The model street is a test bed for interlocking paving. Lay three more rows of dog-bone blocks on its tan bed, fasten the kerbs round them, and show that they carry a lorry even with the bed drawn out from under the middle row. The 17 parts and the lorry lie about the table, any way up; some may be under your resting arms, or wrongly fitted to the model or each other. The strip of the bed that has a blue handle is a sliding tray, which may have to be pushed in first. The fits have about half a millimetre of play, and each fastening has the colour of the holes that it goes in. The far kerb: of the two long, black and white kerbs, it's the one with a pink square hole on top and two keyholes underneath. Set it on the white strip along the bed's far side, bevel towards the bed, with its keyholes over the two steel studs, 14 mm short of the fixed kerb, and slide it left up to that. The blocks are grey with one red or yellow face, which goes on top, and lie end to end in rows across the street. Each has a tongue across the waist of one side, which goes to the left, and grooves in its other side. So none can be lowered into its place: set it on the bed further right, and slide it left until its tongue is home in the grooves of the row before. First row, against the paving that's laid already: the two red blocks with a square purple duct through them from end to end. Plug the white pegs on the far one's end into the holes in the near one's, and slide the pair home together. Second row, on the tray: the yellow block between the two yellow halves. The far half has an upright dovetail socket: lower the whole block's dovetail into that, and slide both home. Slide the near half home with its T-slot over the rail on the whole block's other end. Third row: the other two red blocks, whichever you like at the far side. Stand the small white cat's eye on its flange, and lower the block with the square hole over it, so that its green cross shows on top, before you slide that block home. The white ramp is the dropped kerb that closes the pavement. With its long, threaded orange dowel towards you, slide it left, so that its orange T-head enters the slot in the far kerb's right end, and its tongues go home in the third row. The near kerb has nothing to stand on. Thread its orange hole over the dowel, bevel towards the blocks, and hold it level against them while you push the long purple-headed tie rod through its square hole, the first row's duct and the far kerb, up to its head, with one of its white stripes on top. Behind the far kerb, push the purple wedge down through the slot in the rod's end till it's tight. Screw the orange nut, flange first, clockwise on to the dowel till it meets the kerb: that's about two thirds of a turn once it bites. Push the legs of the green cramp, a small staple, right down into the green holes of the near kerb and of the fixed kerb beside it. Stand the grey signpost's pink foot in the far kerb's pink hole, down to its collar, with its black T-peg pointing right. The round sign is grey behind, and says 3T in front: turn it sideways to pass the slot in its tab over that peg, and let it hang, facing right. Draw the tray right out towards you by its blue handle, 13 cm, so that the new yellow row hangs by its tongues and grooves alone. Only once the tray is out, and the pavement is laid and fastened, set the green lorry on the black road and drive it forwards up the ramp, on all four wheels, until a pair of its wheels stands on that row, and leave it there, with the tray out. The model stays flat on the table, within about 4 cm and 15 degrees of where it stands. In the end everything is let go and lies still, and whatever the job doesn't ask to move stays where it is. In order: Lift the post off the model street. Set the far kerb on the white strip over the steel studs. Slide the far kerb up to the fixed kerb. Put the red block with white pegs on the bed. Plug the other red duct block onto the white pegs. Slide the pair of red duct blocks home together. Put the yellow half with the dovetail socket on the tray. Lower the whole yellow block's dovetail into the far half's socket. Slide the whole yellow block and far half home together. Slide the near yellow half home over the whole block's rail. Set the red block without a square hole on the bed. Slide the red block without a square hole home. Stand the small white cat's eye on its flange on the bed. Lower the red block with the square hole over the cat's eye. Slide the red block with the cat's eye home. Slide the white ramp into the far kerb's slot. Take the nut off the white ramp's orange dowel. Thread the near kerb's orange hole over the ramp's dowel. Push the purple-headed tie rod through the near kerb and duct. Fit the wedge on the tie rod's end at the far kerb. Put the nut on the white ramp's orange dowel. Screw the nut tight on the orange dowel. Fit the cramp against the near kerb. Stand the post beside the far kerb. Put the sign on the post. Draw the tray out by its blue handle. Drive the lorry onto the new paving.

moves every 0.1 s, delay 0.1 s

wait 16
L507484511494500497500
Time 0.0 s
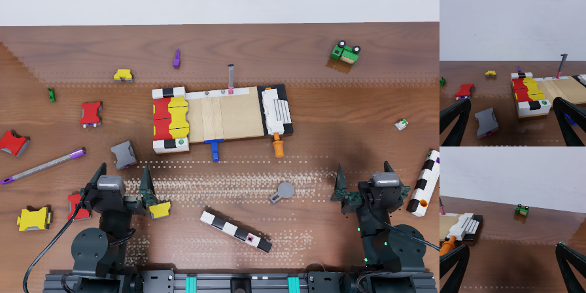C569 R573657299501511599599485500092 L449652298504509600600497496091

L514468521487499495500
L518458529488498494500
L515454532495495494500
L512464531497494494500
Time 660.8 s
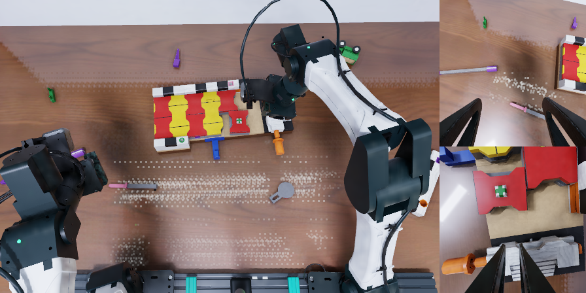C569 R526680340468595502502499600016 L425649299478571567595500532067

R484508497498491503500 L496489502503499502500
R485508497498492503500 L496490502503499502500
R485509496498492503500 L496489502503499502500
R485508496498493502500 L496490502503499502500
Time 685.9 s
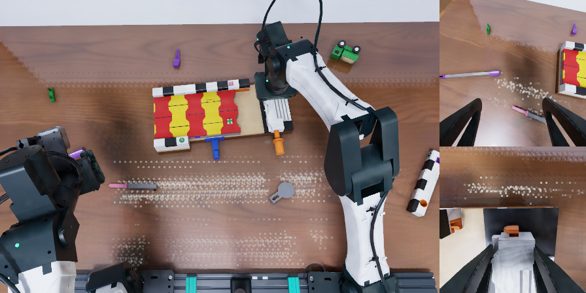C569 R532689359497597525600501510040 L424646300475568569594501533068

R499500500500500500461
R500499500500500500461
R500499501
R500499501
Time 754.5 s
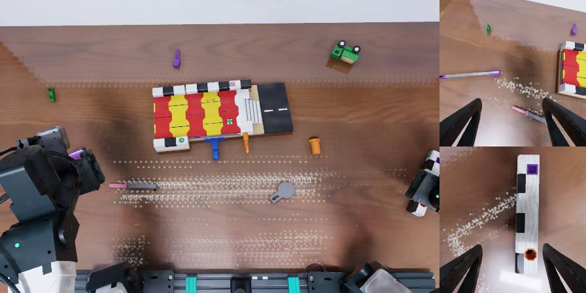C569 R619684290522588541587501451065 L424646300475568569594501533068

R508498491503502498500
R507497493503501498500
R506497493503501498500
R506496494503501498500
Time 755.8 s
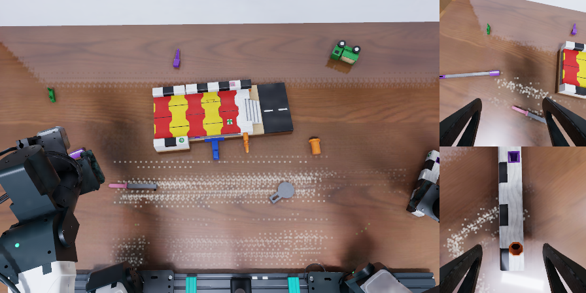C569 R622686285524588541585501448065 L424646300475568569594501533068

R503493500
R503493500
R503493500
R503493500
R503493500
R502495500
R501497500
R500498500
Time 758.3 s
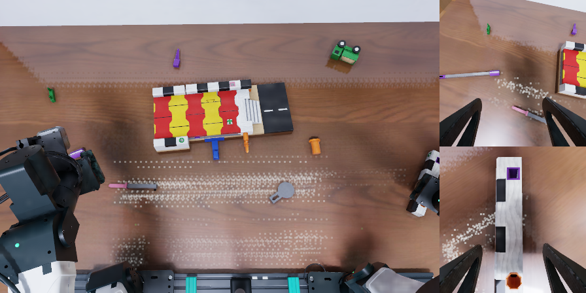C569 R627691291527585545586500449065 L424646300475568569594501533068

R496515502498501503500
R497516502498501503500
R497517503498501503500
R496514503498501502500
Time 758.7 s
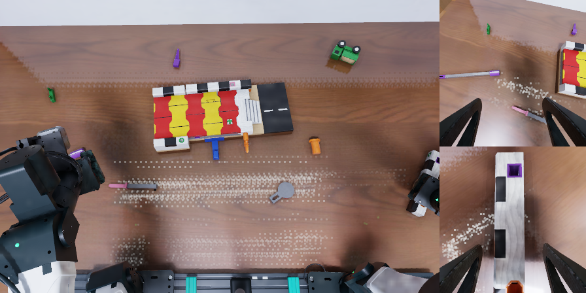C569 R627693292526585545586501449065 L424646300475568569594501533068

R495511501498501502500
R496509500
R496509499498501502500
R496509499498501502500
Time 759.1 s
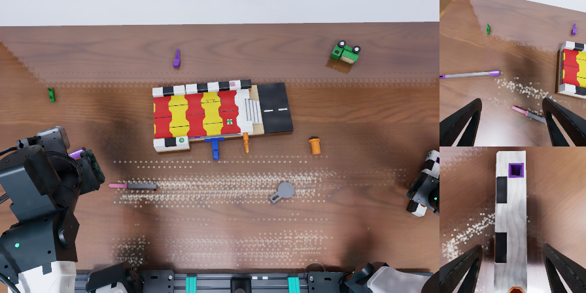C569 R627694293526585545586501450065 L424646300475568569594501533068

R496509499498501502500
R496509499498501502500
R496509499498501502500
R497508499
R498505499
R500502499
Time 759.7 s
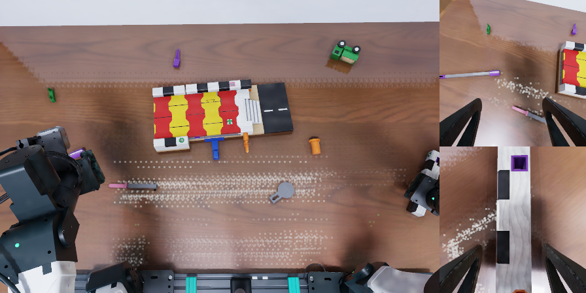C569 R626696293524586545586502449065 L424646300475568569594501533068

hold
hold
R500501499499501500460
R501501499499501499460
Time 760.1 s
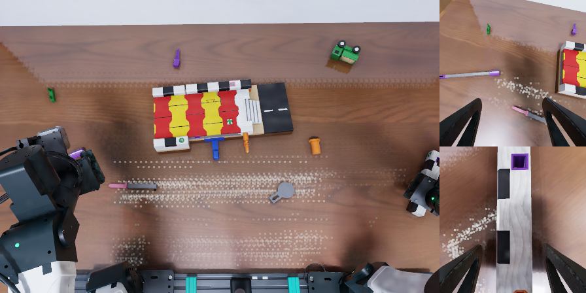C569 R626696293524586544586502449055 L424646300475568569594501533068

R500501499499501500460
R500501500499501500468
R500501500500500500468
R500501500500500500468
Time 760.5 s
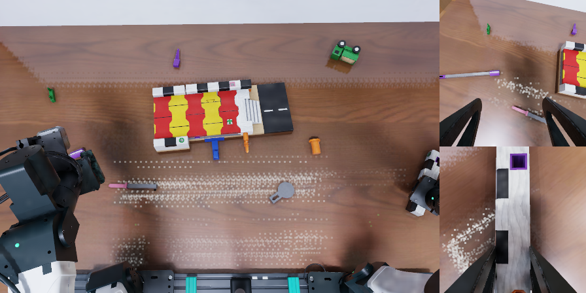C569 R626696293524586544586502449033 L424646300475568569594501533068

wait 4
R501486499
R501471498
R502466500
R504460516505494494490
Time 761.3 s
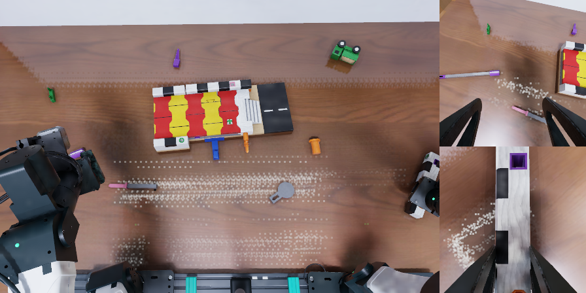C569 R623694290520589541586504449033 L424646300475568569594501533068

R506455532508488490490
R506459531508489490490
R501465535509485490490
R495470538510481490490
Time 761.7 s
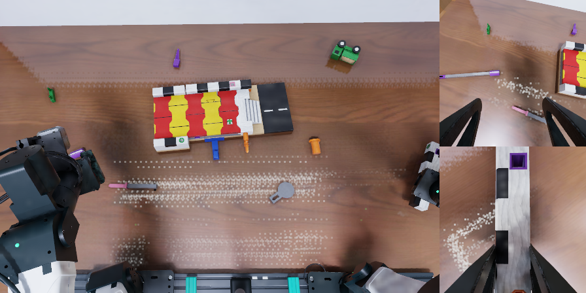C569 R623688295521587544589502455033 L424646300475568569594501533068

R490469546512477489490
R487468550513475488490
R483470549513474489490
R481472547512474490490
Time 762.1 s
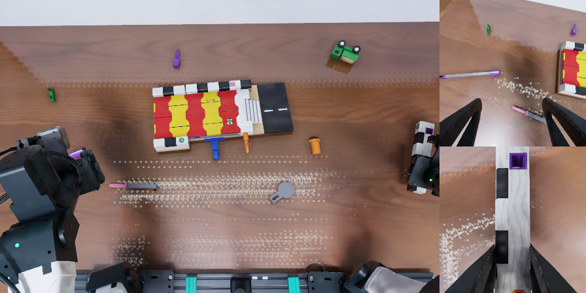C569 R619683307519581555596496474033 L424646300475568569594501533068

R478473545512474490490
R476471545513474490490
R473470544513473490490
R472470543513474490490
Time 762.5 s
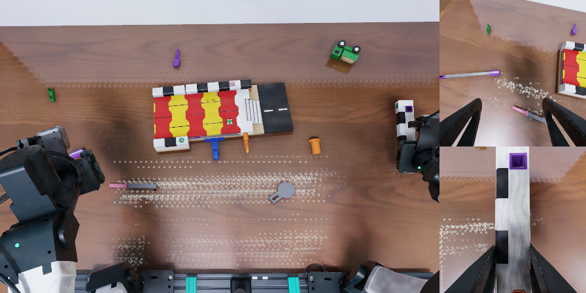C569 R611680319510574566599488498033 L424646300475568569594501533068

R481474532511481492490
R479474530511481492490
R475473532512479492490
R479475528510482493490
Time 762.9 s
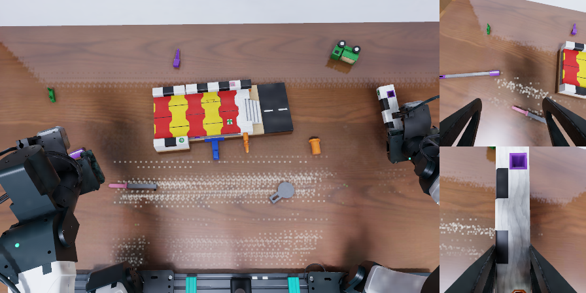C569 R604677327502569573597481515033 L424646300475568569594501533068

R476473528511482493490
R473471530513480492490
R477473527512483493490
R474473526512482493490
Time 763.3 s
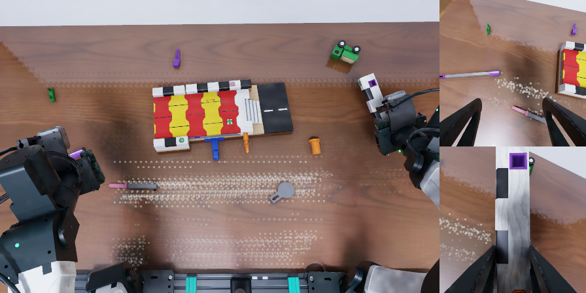C569 R596674334493563577592473530033 L424646300475568569594501533068

R470472527513480492490
R474473524511483494490
R471471523512482493490
R468470523514481493490
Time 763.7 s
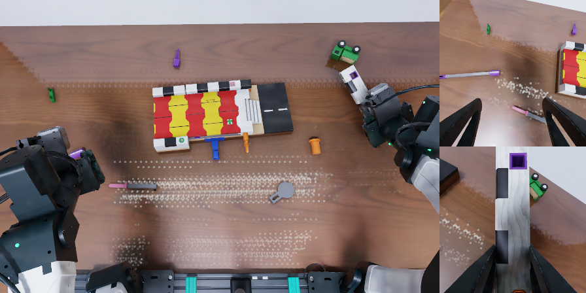C569 R588671339485559580584466541033 L424646300475568569594501533068

R472472521513483494490
R469473519513482494490
R466471520514481493490
R470473517512484494490
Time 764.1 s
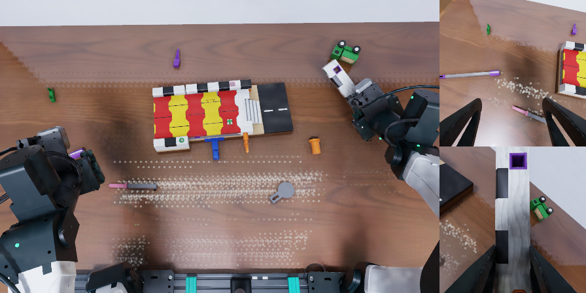C569 R579668344476553581575457550033 L424646300475568569594501533068

R468471516513483494490
R464470516515481493490
R469472515514483494490
R466472513514482494490
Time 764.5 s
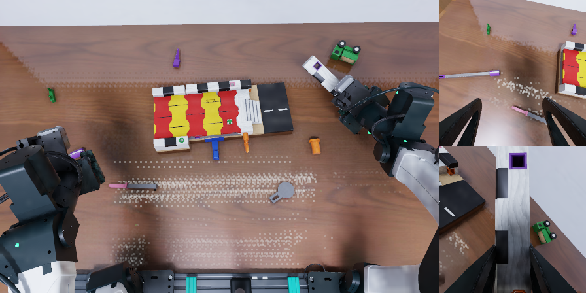C569 R569664347466547581564448557033 L424646300475568569594501533068

R463471512515482494490
R468472511514484495490
R465472509515483495490
R462471509516482495490
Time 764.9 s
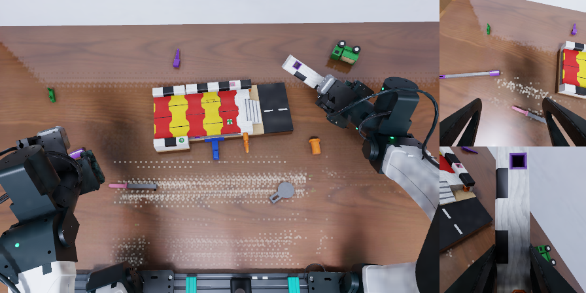C569 R559661349456541580552439560033 L424646300475568569594501533068

R466473508514484495490
R464472505514483495490
R462471504516482495490
R467472505515484496490
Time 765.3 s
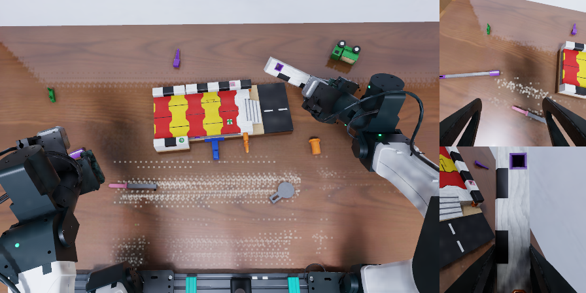C569 R548658350446536576540431561033 L424646300475568569594501533068

R466473502515484496490
R467474501515485496490
R466473501515485497490
R476476502512489498490
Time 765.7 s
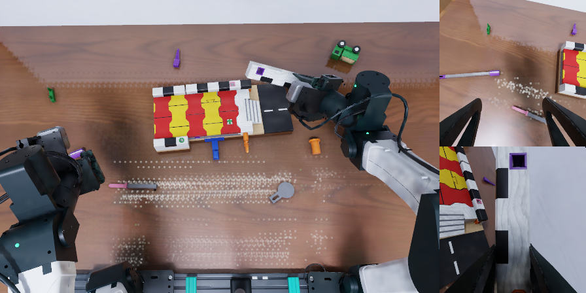C569 R538655349437530571529424558033 L424646300475568569594501533068

R481478502511490498490
R482478501511491498490
R481477501511491499490
R482478501511491499490
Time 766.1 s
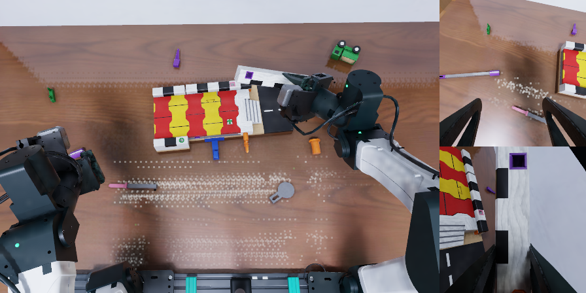C569 R532653349432527568523420555033 L424646300475568569594501533068

R485479502509492499490
R486480502509493499490
R486479502509493500490
R486480502509493500490
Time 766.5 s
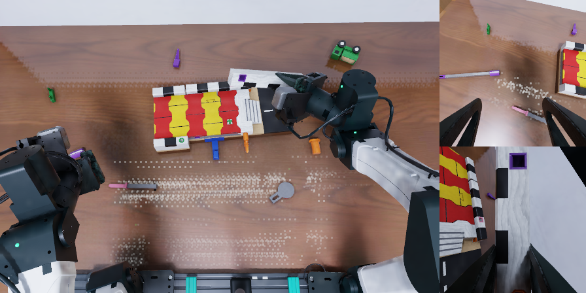C569 R529652348429525566519417552033 L424646300475568569594501533068

R488481502508494500490
R491481503507495500490
R493481504506496500490
R494481504506496500490
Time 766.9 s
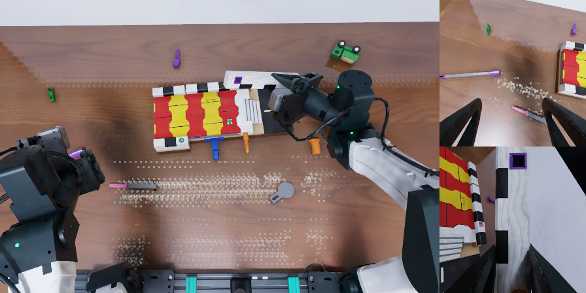C569 R527652347427524564517416551033 L424646300475568569594501533068

R494482504506496500490
R495483503505497500490
R495483503505497500490
R495483503505497500490
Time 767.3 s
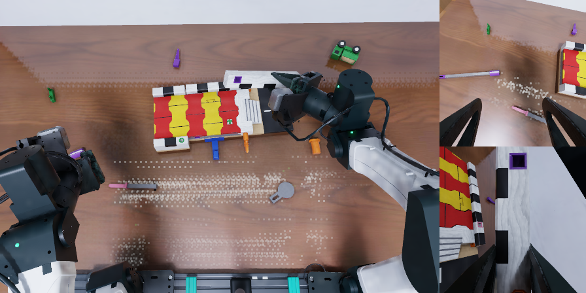C569 R526651348427523564517415550033 L424646300475568569594501533068

R495483504505497500490
R495483504505497500490
R495483504505497501490
R495483503505497501490
R495484503505497501490
R495484503505497500490
R495484503505497500490
R496484503505497500490
R485481500508493500490 L507488506498505500500
R474478496512489499490 L513476511496510500500
R466476493515486499490 L518463518497513500500
R464474491516485498490 L521458520498516501500
R465474491516485498490 L524459520498517501500
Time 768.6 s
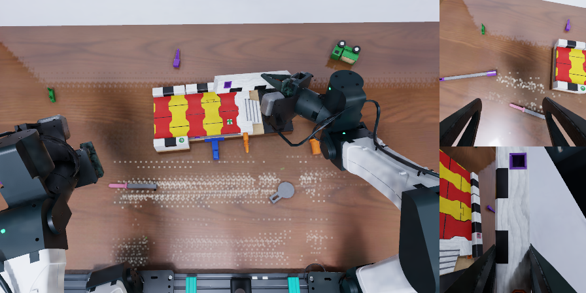C569 R519649345422520559512412545033 L427640302481573566596502526068

R467474491517485499490 L524461519498517501500
R467474489518485499490 L525462519498517501500
R466476486517485499490 L527463518498518501500
R467476486517485499490 L527465518498518501500
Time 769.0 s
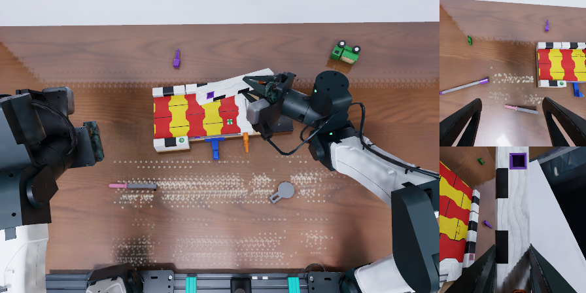C569 R509646342415514550505406535033 L434628308491576564599503511068

R465475483519484500490 L531468518497519501500
R464475481520484500490 L535471518497521501500
R470478484517486500490 L529478515498518501500
R471480483517487500490 L532485515498519501488
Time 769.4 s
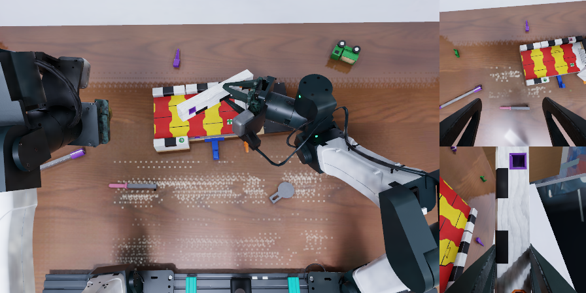C569 R498643335408509539500402522033 L443619313502579561600503492068

R471481482518487501490 L537490515496521501488
R478483487515490501490 L530494512497517500494
R487494494510493501490 L531501512497517500500
R495503501507497501490 L535505512497519500500
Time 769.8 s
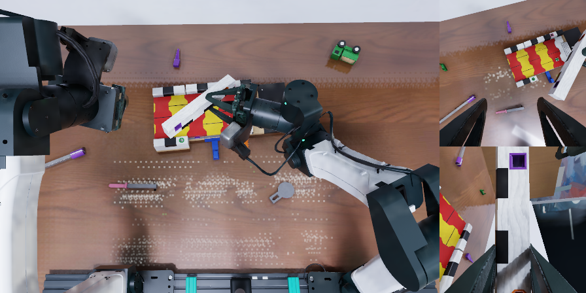C569 R490642330405505529498401510033 L452617318512582556597503475056

R497504502505498501490 L531504510498517500500
R498502501503498500490 L532511509496517500500
R499498499503498500490 L534514508496518500500
R499496499503498500490 L534514508497518499500
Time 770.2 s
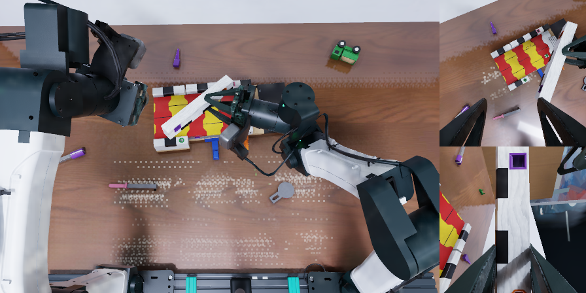C569 R490644331404504529498400507033 L461620321519585549591503459056

R499496499503498500490 L535516507497518499500
R499496499502498500490 L535516506498518499500
R499496499502498500490 L535518505497517499500
R499496499 L524515503497512499500
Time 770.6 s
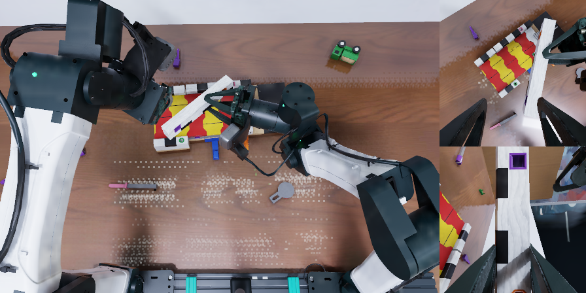C569 R490644331404503529498400507033 L471625323527586543583501445056

R499496499502498500490 L520515501497511499500
R499496499502498500490 L519514499497510499500
R499496499502498500490 L520516499496510500500
R499496499 L518517499496509500500
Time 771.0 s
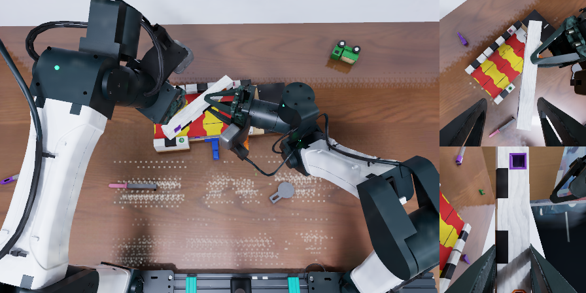C569 R490644330404503528498400507033 L477627324531587539578500437056

R499496499503498500490 L516515499497508500500
R499496500 L514513499497507499500
R500496501 L514512499497507499500
R500496501 L513513499497507499500
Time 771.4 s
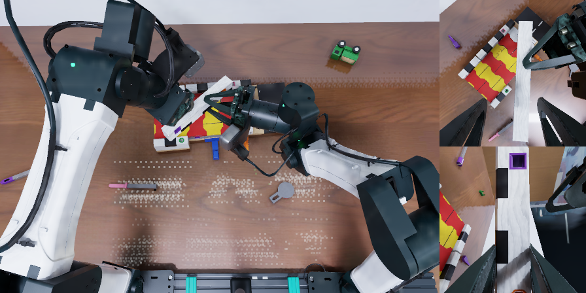C569 R489644330404503527498400506033 L480630324533588536574500433056

R500496502 L514513499497507499500
R500496502 L511511498497505499500
R500496502 L509510498497504499500
R500496502 L507508499498503499500
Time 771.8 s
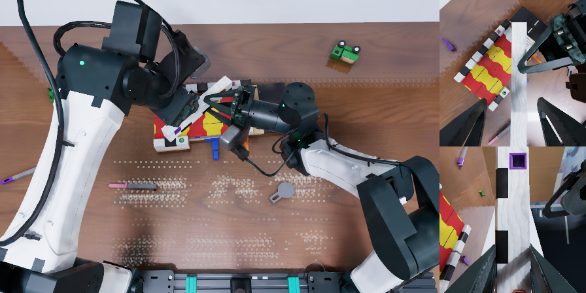C569 R489644330404503527498400505033 L482631324534588534572499430056

R500496502 L506508499498503499500
R500496502 L506508498497503500500
R500496502 L506508498497503500500
R500496502 L506508498497503500500
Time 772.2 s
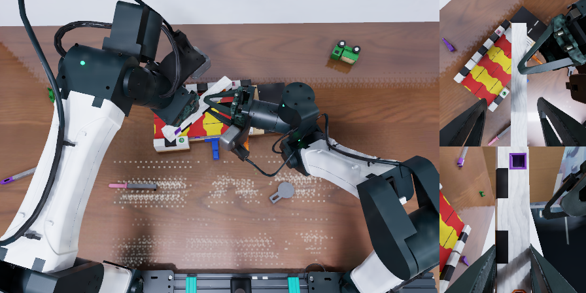C569 R489644330404503527498400505033 L482632324534588534572499430056

R500496503 L505507498498503500500
R500497502 L505506498498503499500
L505506498498503499500
L505506498498503499500
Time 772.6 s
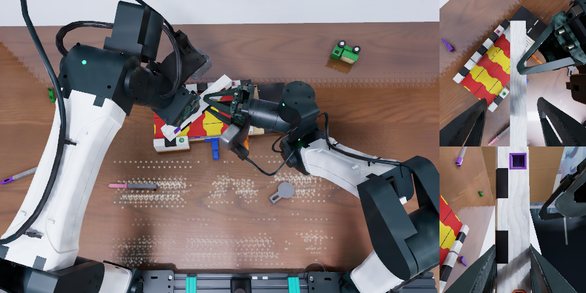C569 R489643330404503526498400504033 L483632324534588533571499430056

L505506498498503500500
L505506498498503500500
L505506498498502499500
L505506498498502499500
L505506498498502499500
L505506498498502499500
L507509497497503499500
L508510496496504499500
L507510497497504499500
L505508498498503500500
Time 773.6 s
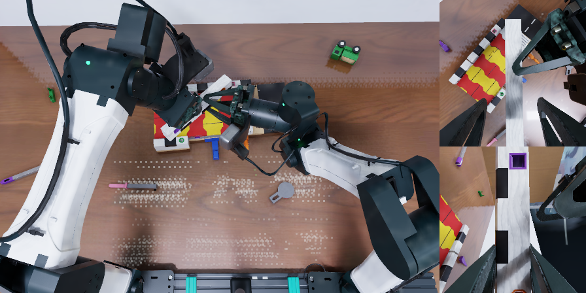C569 R489643330404503526498400504033 L484633323536588531570497429056

L503505499
L503503499
L502503500
L499500502500500500500
L496497503501498500500
L496497503
L497497503
L498497502
L498497502
L498497502
L498497502
L498497502
L498497502
L498497502
L498497502
L498497502
L498497502
L498497502
L499498502
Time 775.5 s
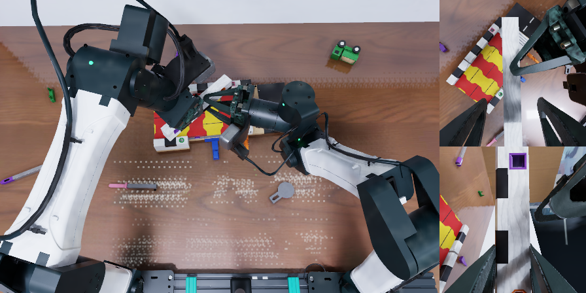C569 R489643330404503526498400504033 L484634323536588530569497428056

hold
hold
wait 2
L504509502
L507517503501500499500
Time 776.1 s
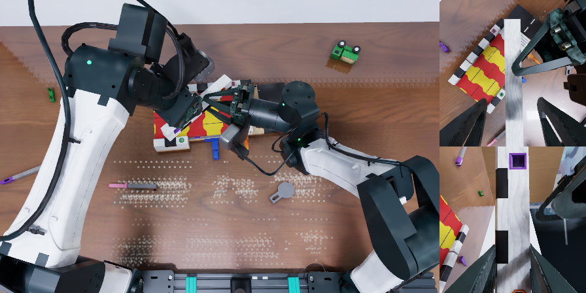C569 R489643330404503526498400504033 L484633324536588532570497429056

L508522501
L507526494496500501500
L507519495
L508518494
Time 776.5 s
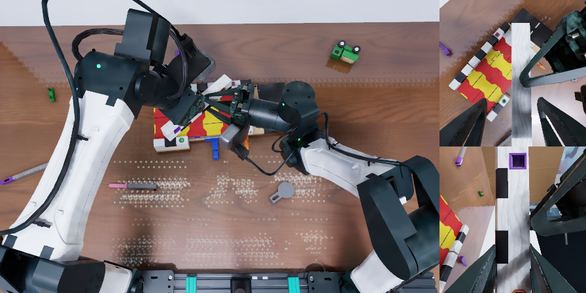C569 R489643330404503526498400504033 L485637327536587534571498430056

L507516494
L507517494
L507517495
L508518495497502500500
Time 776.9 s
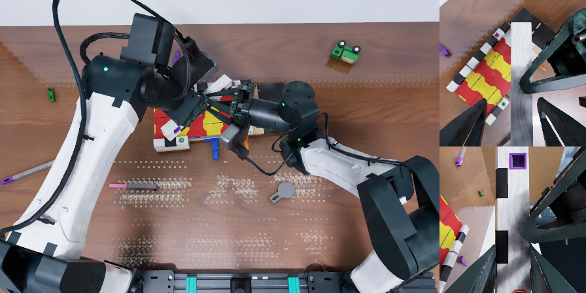C569 R489643330404503526498400504033 L486639328536586535572499430056

L507519495497502500500
L507517493497502501500
L506514492496502501500
L506512492496502501500
